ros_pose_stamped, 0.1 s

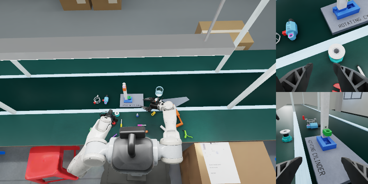R 491 -77 72, 33 90 -29, 94 -35 0, 70. L 377 206 91, 60 -8 -80, -32 -94 -15, 36. Camera -152 -30 1395, 50 0 -86, -2 -100 -1
right_pose: {position: {x: 0.4907, y: -0.0769, z: 0.0722}, orientation: {x: -0.660, y: -0.458, z: -0.488, w: 0.341}}
right_gripper: {position: 0.0705}
left_pose: {position: {x: 0.3765, y: 0.2059, z: 0.0906}, orientation: {x: -0.931, y: 0.177, z: -0.319, w: 0.018}}
left_gripper: {position: 0.0358}

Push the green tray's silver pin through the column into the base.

right_pose: {position: {x: 0.4908, y: -0.0769, z: 0.0724}, orientation: {x: -0.660, y: -0.458, z: -0.488, w: 0.341}}
right_gripper: {position: 0.0698}
left_pose: {position: {x: 0.3256, y: 0.2423, z: 0.0863}, orientation: {x: -0.943, y: 0.218, z: -0.249, w: 0.045}}
left_gripper: {position: 0.0364}
